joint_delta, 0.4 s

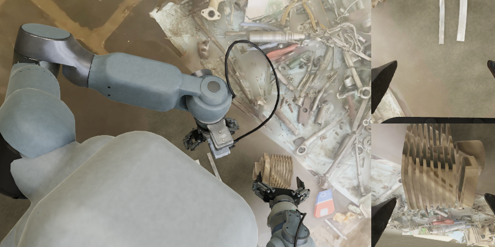R joints -65 31 -33 109 -131 12 -26, 283 -168 106, 53 30 -79, -49 87 0, 101. L joints 38 -55 39 -106 37 31 75, 240 29 142, -11 -18 -98, -86 51 0, 100. Camera 78 -5 1373, 13 10 -99, 60 -80 0

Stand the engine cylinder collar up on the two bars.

R454404511606527496470501 L500500500500500500500501
